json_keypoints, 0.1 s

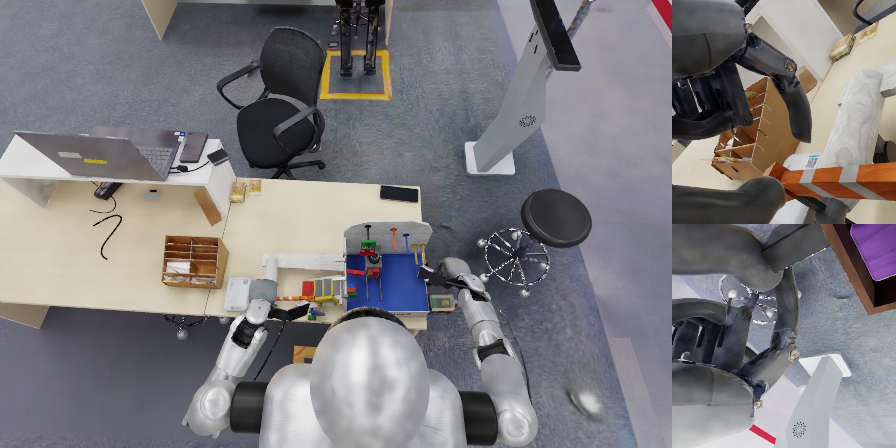R 492 -305 15, 3 21 -98, 100 -2 3, 0, tips 39 137 86, 40 140 112, 15 109 55, -1 115 59, -24 114 57. L 332 281 144, 11 27 -96, -99 4 -10, 30, tips 42 -120 93, 44 -146 128, 17 -105 64, 1 -110 63, -23 -110 63. Camera -19 39 1316, 47 3 -88, 4 -100 -1
{"right": {"points": [488.3, -330.8, 132.4, 482.2, -305.2, 14.9, 502.2, -305.6, 15.4], "thumb": [39.0, 136.9, 86.1], "index": [39.6, 140.2, 112.4], "middle": [15.3, 108.9, 54.8], "ring": [-0.7, 115.4, 59.3], "little": [-24.3, 113.9, 57.2]}, "left": {"points": [319.3, 248.7, 258.9, 307.2, 281.6, 141.4, 356.8, 279.8, 146.4], "thumb": [41.6, -119.7, 92.6], "index": [43.8, -146.2, 128.3], "middle": [16.8, -105.2, 63.9], "ring": [1.2, -109.9, 63.2], "little": [-22.5, -110.1, 62.6]}}

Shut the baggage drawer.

{"right": {"points": [487.7, -325.7, 131.3, 481.1, -298.5, 14.2, 501.0, -298.6, 14.7], "thumb": [39.1, 136.8, 86.3], "index": [39.6, 140.0, 112.4], "ring": [-0.7, 115.4, 59.2]}, "left": {"points": [319.3, 248.8, 259.1, 308.1, 281.8, 141.7, 356.1, 280.0, 146.6], "thumb": [41.7, -119.6, 92.8], "index": [43.8, -146.5, 128.3]}}
